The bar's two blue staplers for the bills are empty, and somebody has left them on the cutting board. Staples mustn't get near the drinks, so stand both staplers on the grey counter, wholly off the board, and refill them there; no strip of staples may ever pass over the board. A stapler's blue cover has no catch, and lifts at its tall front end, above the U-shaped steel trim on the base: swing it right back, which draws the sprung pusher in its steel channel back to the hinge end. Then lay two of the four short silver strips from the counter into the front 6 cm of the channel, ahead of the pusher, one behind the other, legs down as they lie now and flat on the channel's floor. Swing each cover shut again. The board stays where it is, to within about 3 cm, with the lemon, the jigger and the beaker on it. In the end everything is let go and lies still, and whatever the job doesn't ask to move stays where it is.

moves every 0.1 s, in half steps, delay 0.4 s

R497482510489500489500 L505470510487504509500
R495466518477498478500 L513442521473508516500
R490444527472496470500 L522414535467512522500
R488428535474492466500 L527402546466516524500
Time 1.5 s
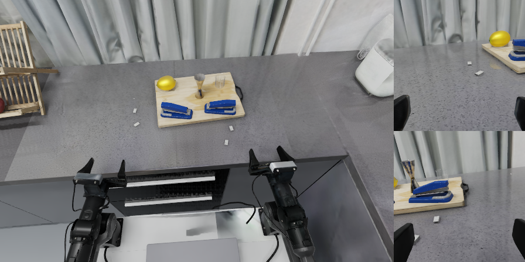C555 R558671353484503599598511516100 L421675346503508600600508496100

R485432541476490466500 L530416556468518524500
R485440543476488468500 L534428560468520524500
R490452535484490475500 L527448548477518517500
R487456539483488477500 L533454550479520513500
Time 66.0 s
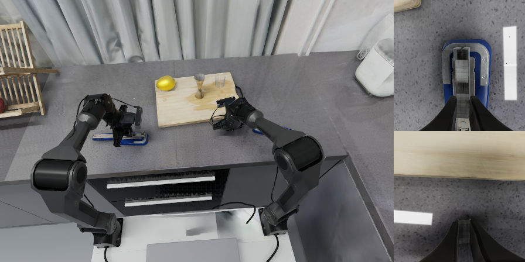C555 R535692391504594533597489521011 L433683380514597518498518402011

hold
R506472496498496498490 L504500498498500500490
R510444497498494498490 L506500500
R528434496494478496490 L506506500
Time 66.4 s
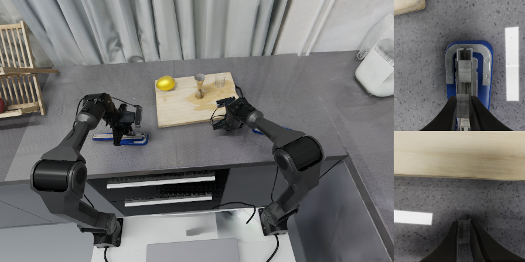C555 R535692391504594533597489521011 L433682380514597519498519402011

R538428500496464496490 L504512500
R546434501498454494490 L502518498
R548442501498450494490 L502522500
R548450501500450496490 L502526500
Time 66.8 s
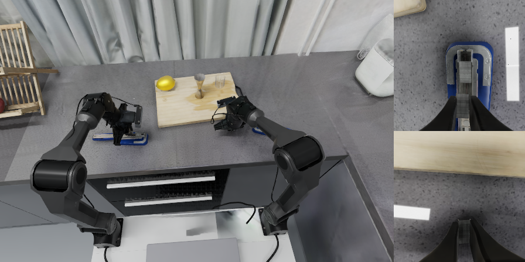C555 R537689390505596529596488525011 L433681380514597519497519402011

R548454501500450498490 L502526500
R548456499502450498490 L500524498
R548458499502448498490 L500520496
R548460499504448498490 L500518494
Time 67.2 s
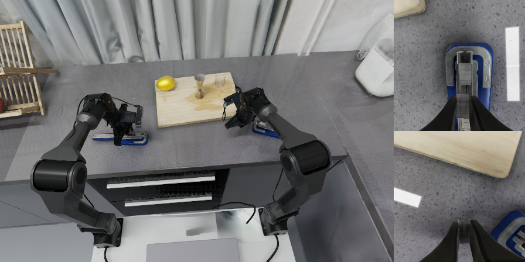C555 R547683390502597524586486550011 L433682380514597519497520402011

R546462501506448500490 L500516494
R544466501508448501490 L501514492
R540470501510452501490 L501512492
R524472502510464501490 L501510492
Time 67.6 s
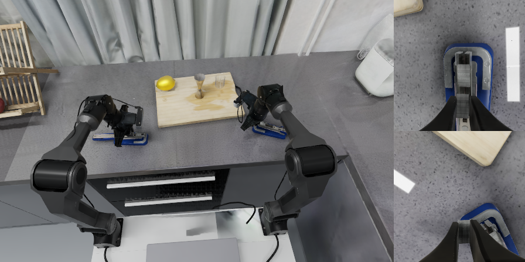C555 R557680389497598521568486572011 L433684380514597519498519402011

R518478501508470503490 L501510492
R512484501506474504490 L500510494
R512488501504476504490 L500510494
R508490501504480504490 L500510494
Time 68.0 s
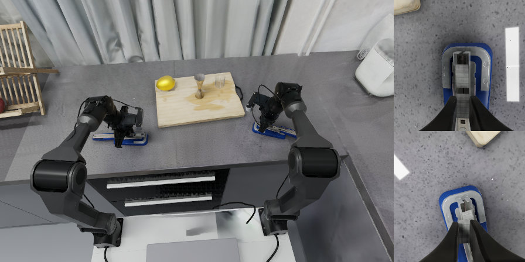C555 R567679389493597522546484587011 L433684379514597519498519402011

R502490502502484506490 L502508494
R496496502502490506490 L502506496
R490502503502494506490 L500506498
R488504503502498506490 L500504498
